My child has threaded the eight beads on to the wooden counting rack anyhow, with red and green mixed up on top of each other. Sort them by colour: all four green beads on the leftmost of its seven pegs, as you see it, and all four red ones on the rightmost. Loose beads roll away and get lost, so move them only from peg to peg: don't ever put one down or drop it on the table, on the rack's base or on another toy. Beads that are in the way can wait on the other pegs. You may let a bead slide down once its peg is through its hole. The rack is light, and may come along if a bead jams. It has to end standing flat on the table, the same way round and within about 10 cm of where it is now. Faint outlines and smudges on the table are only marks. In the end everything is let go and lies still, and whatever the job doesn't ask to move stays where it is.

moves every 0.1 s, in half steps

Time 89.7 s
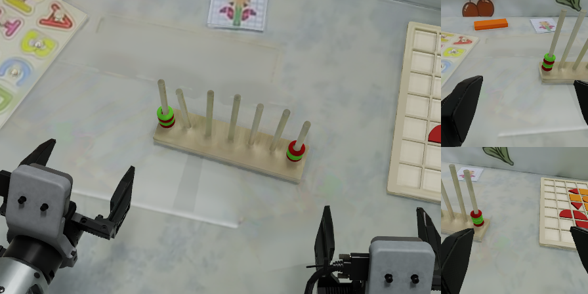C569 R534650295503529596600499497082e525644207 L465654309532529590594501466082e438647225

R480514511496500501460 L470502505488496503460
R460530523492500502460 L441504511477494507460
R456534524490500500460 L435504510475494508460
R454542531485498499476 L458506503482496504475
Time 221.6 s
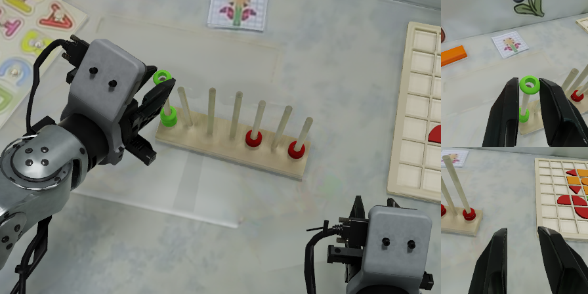C569 R535654298510542590599500489025e544638214 L483645327554542573580502440018e435639260

L500504500
L500504500
L500504500
L500504500
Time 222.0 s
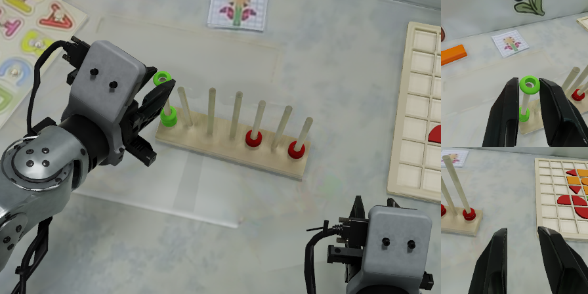C569 R535654298510542590599500489025e544638214 L483646327554542573580502440018e435639260

L500504500
L500504500
L500506500
L500508500
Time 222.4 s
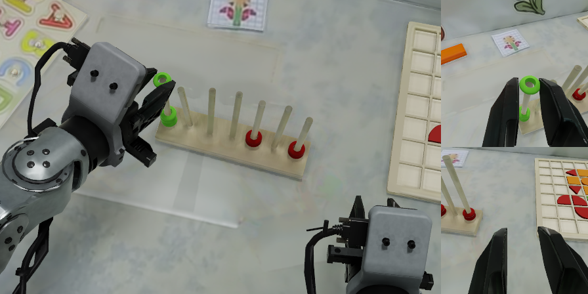C569 R535654298510542590599500489025e544638214 L483647327554542573580502440018e435639259

L500506500
hold
hold
hold
L500506500
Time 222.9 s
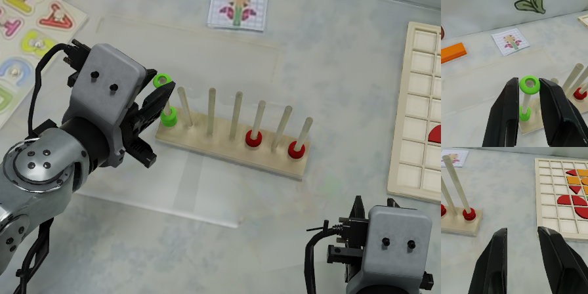C569 R535654298510542590599500489025e544638214 L483647327554542573580502440018e435639259

L500512500
L500510500500500498514
L502504500500500498508
hold
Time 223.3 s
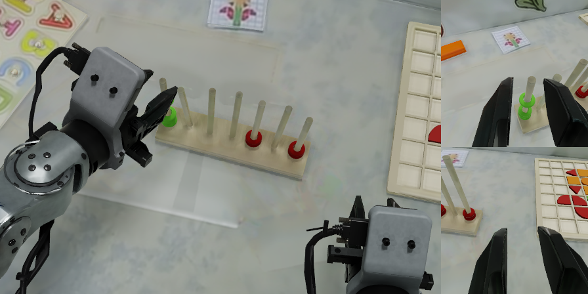C569 R535654298510542590599500489025e544638214 L482649327554542573580502440026e435640259

hold
hold
hold
L491500486
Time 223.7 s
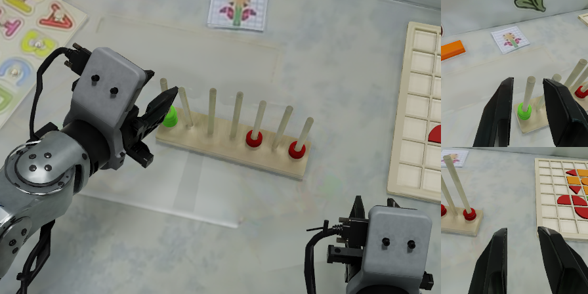C569 R535654298510542590599500489025e544638214 L482649327554542573580501440026e435640258

L479500472
R473510508500502500500 L474500465500490500500
R447520518500504500500 L477498468502480500500
R443524519 L482498475502480500500
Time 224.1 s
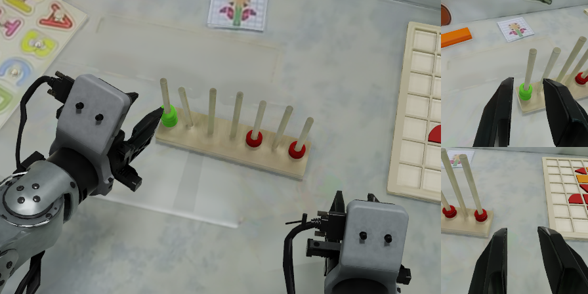C569 R529656300510542590599502488025e540640217 L478650322548542577584501446026e433642252

R444526523499504496500 L477502479502478500500
R439528528 L473508479502474500500
R443524527500504498500 L477510480502476500500
R444528527 L474508483502476500500
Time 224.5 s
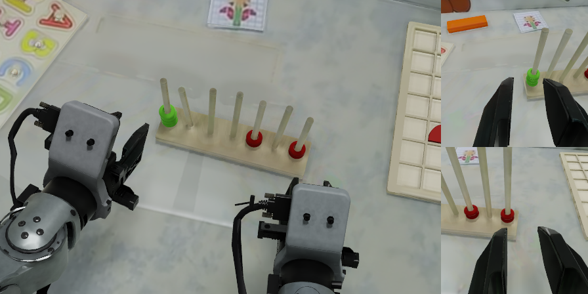C569 R520660305513543590599501485025e533643223 L474652318537542583591500459026e435645245

R441526531500504498500 L472508484502474500500
R445524531 L476510483502476500500
R453524527501502496500 L486502491502486502500
R461522525501502496500 L497498497
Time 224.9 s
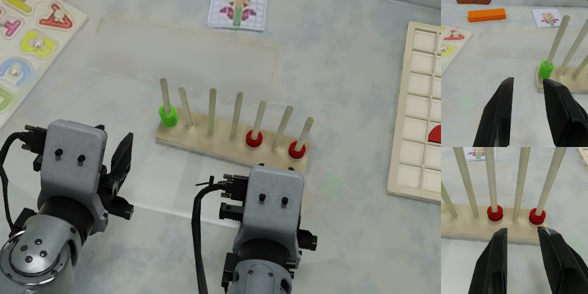C569 R511664310515543589598501483025e526644228 L470654316526542587596500471026e436647241

R462516525 L502498498
R470512521 L503500497
R473510516502500498500 L503500497
R474506514 L503500497
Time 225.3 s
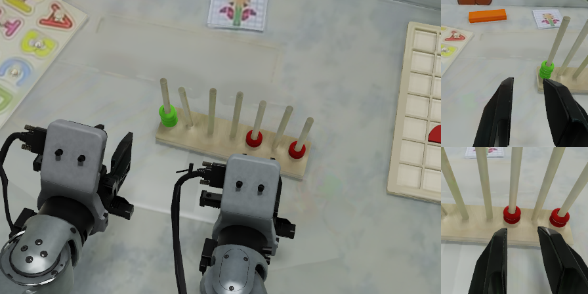C569 R507667314517543589598500481025e522643232 L470654316526542587596501471026e437647241

R479502509
R488500511
R490500512
R491500516
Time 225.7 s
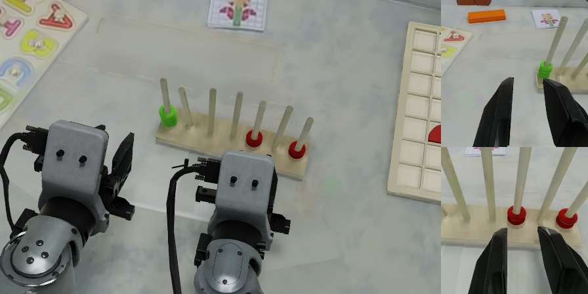C569 R507669315518543589598499481025e521642234 L471654316527542587596501470026e437647241

R492502518
R491500514
R490496508
R491492504
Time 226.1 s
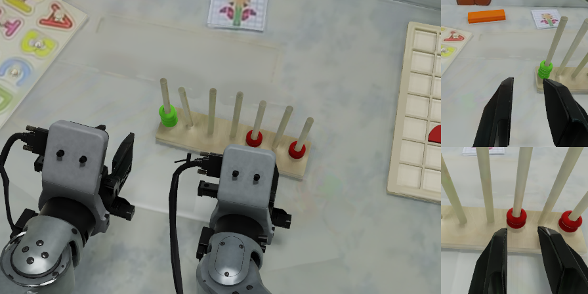C569 R507670317518543588598499480025e520642235 L471654316527542587596501470026e437647241

R489490505
R488490503
R489490505
R490492502
R492496502
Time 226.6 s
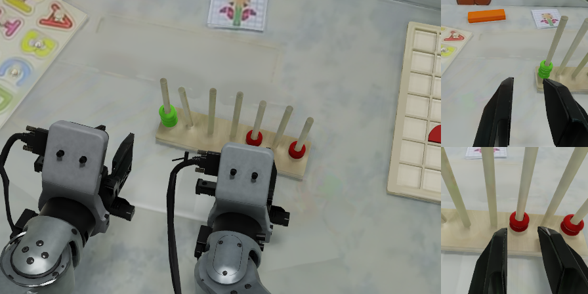C569 R506669317517542589598500481025e520642235 L471654316527542587596501470026e437647241

R494498501
hold
hold
hold
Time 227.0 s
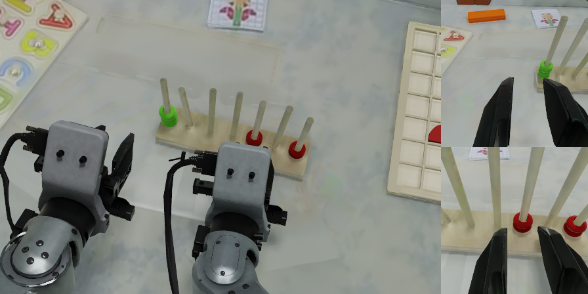C569 R506669317517542589598500482025e520642236 L471654316527542587596501470026e437647241

hold
R501502504
R502502510498502502500
R504504518
R507506523
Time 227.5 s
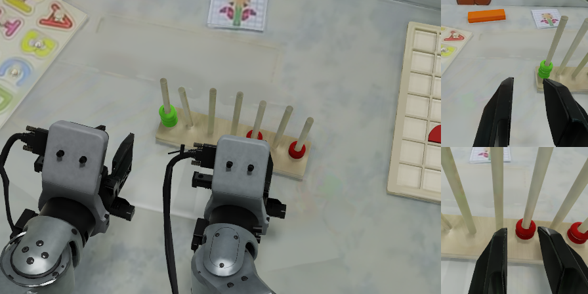C569 R506668320517542589598500482025e519641237 L471654316527542587596501470026e437647241

R508508519
R507510511
R505508505
R504504501
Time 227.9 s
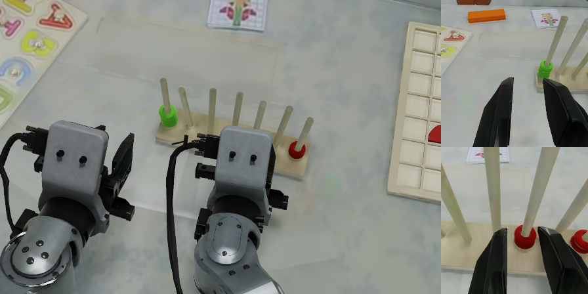C569 R506669322517542589598500481025e519640240 L471654316527542587596501470026e437647241

R504502501500500502485
R502500500500500502485
R502500500500502500492
R504502499498502500493
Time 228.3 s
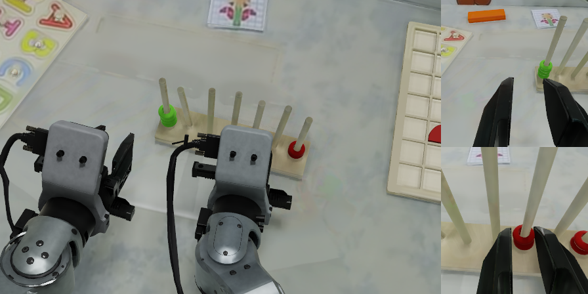C569 R506669322517542589598500481017e519640240 L471654316527542587596501470026e437647241

R502502500498500500493
R502486498
R503470497
R504444499
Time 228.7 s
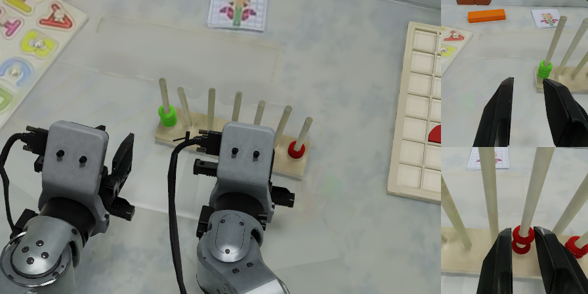C569 R507666322517542589598500482017e520640240 L471654316527542587596501470026e437647241

R504430499
R504416499
R506410499
R505420497
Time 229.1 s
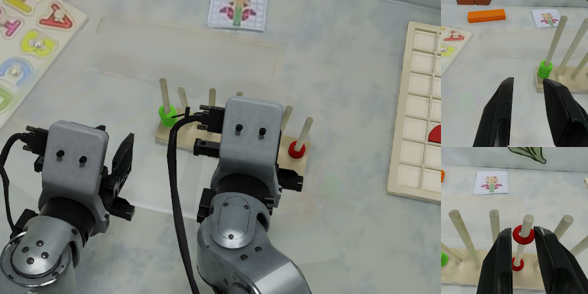C569 R507651322517542589598500482017e521639242 L471654316527542587596501470026e437647241

R505430497
R509456496
R511472495498496500490
R526488488500488500490
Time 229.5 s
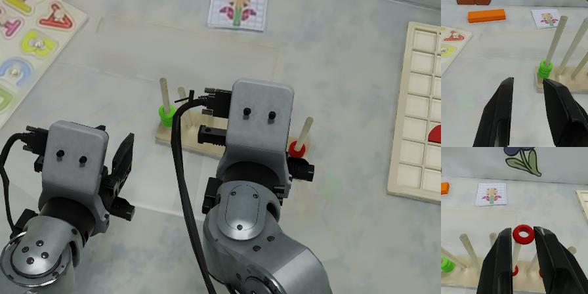C569 R509643321516542589599500483017e522637244 L471654316527542587596501470026e437647241

R536492486500482500490
R528496488500486500490
R518500490500486502490
R519504492498488502490
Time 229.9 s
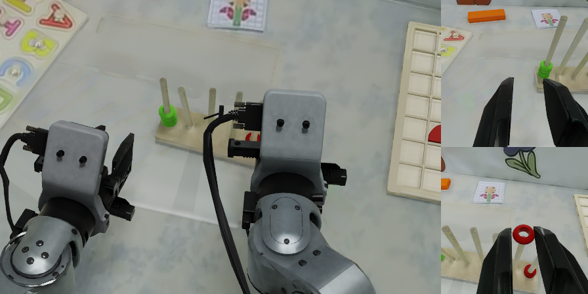C569 R515643319508542590600499492017e529638242 L471654316527542587596501470026e437647241

R521506491498490502490
R515504495500490502490
R517504494500492502490
R512500497
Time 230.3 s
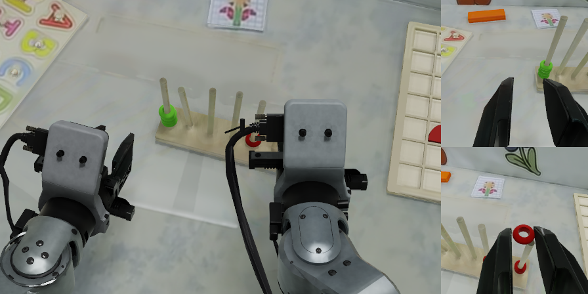C569 R517644318502543590600499498017e534637240 L471654316527542587596501470026e437647241

R510502498
R514506497500498502490
R516508498500496500490
R512504499
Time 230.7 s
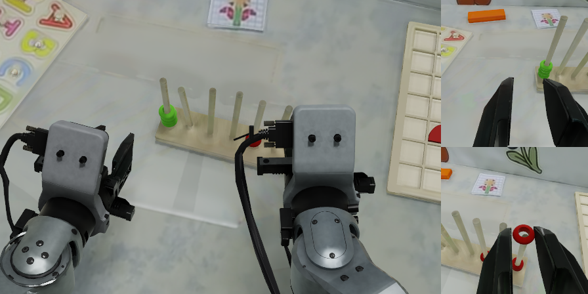C569 R519645317500542591600499500017e536637238 L471654316527542587596501470026e437647241

R506500501
R506502501
R506500501
R506500501
R506500501
R506500501
R504500501
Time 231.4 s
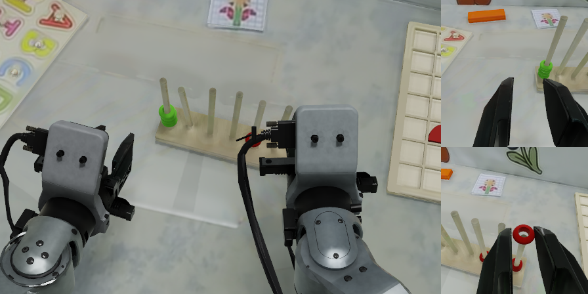C569 R519645317499542591600499501017e536637238 L471654316527542587596501470026e437647241

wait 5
R498500500
R498502500
hold
R498504500
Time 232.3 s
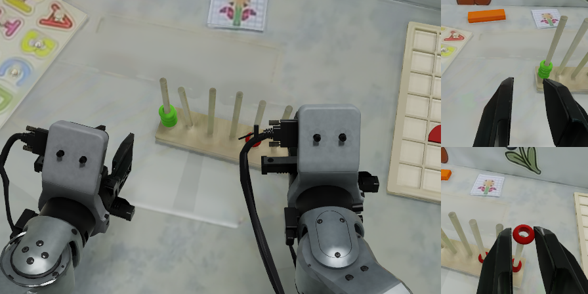C569 R519645317500542591600500500017e536637238 L471654316527542587596501470026e437647241

R498504498
R498504498
R498504498
R498504498
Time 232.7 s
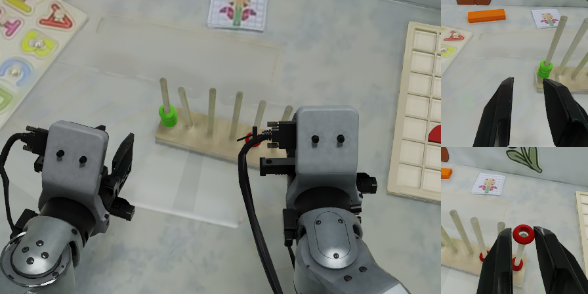C569 R519646317499543590600500501017e536637238 L471654316527542587596501470026e437647241

R498504500
R500506500
R502506500
R502508500
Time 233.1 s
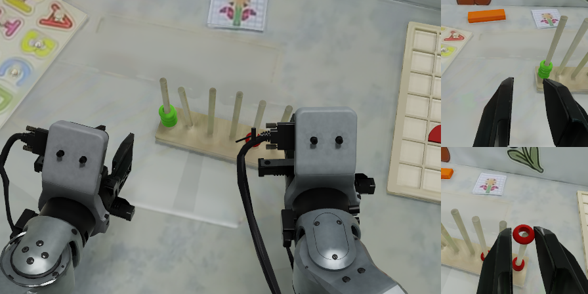C569 R518646317499542591600501501017e536638237 L471654316527542587596501470026e437647241

R502510500
R502510500
R502510498
R502510498
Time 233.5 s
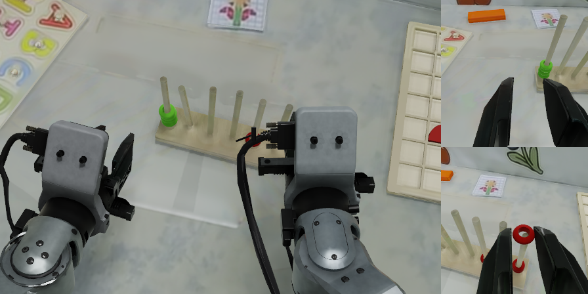C569 R519646318499541591600501501017e536638237 L471654316527542587596501470026e437647241

R502510498
R503510495
R501510496
R501508496
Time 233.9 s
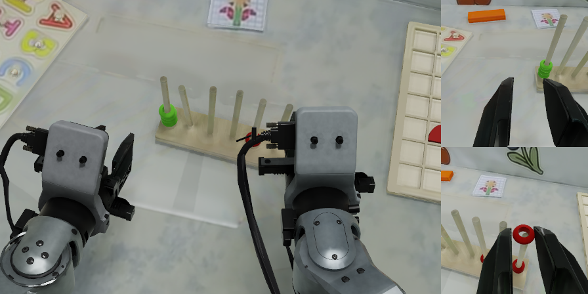C569 R519646318499541591600501501017e536638237 L471654316527542587596501470026e437647241

R502508498
R502508498
R502506498
R502506498
R502506498
R502506498
R502506498
R502506498
R502504498
R502504498
R502506498
R502504498
R502504498
R502490498
R502474498
R504478499
R499480504505502505490
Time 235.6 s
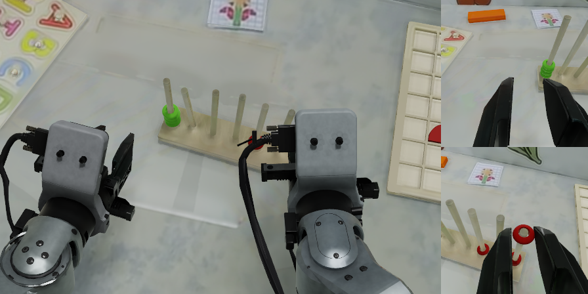C569 R520648316500547588600497501017e536637238 L471654316527542587596501470026e437647241

R494476511512502508490
R496482511511502506490
R496480511511502506490
R494476511511500504490
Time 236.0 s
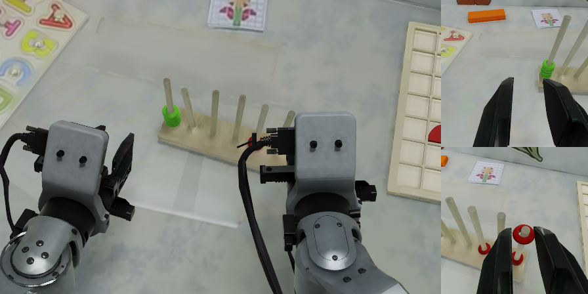C569 R519649316500547588600499501017e536638237 L471654316527542587596501470026e437647241

R497472513511500504490
R496472511511500504490
R497470513513500503490
R497470513513500503490
R496474511511500504490
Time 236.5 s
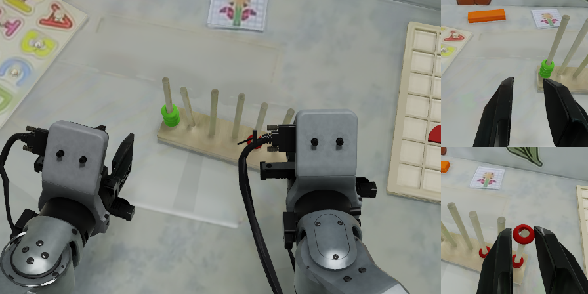C569 R519648317500545590600500501017e536638237 L471654316527542587596501470026e437647241

R497482507507500503490
R498490502
R500494502
hold
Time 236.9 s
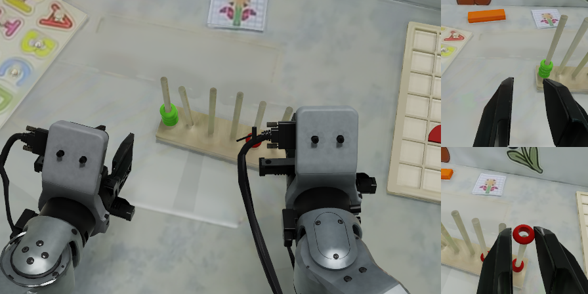C569 R519646317499542591600501501017e536637238 L471654316527542587596501470026e437647241

hold
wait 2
R502502498500504500490
R501502496500506500490
R503502497
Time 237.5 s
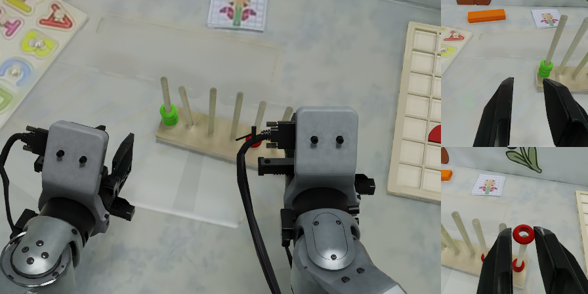C569 R519646317500542591600501499017e536638238 L471654316527542587596501470026e437647241

R503504497
R502506498
R502506498
R500506498
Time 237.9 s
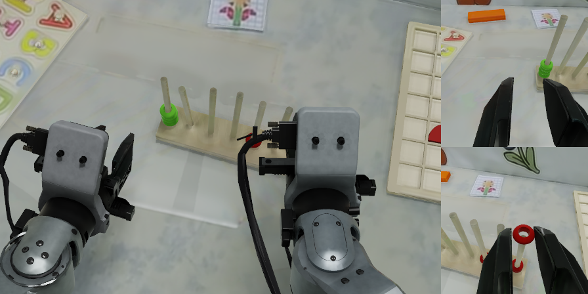C569 R519646317501542591600501498017e535638237 L471654316527542587596501470026e437647241

R500510498
R500512498
R500514498
R500512498
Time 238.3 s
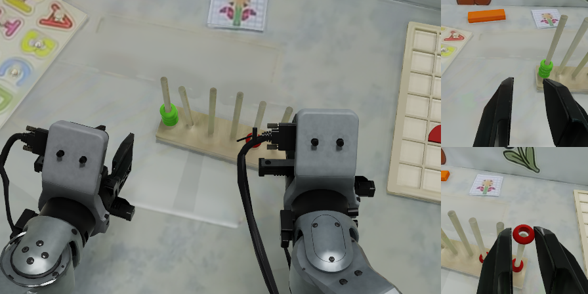C569 R519646317502542591600501498017e535638237 L471654316527542587596501470026e437647241

R500508498
R500506498
R500506498
R500506498
R502506498
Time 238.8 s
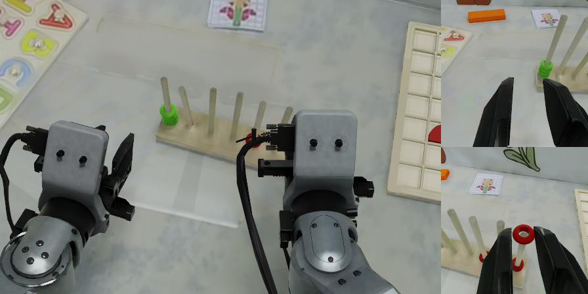C569 R519647317502542591600501498017e535638237 L471654316527542587596501470026e437647241

R502504498
hold
hold
hold
R500506500
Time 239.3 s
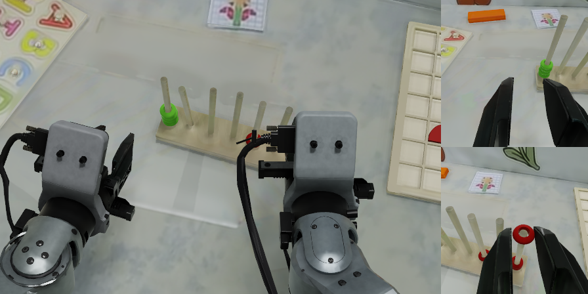C569 R519648317502542591600501498017e535638237 L471654316527542587596501470026e437647241

R500512500
R500510502500500500514
R500504502500500500508
hold
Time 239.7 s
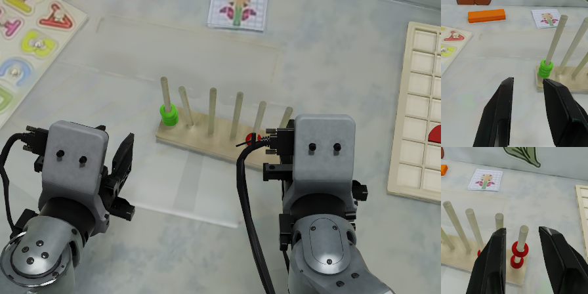C569 R519649317502543590600501498026e535639236 L471654316527542587596501470026e437647241

hold
hold
hold
hold
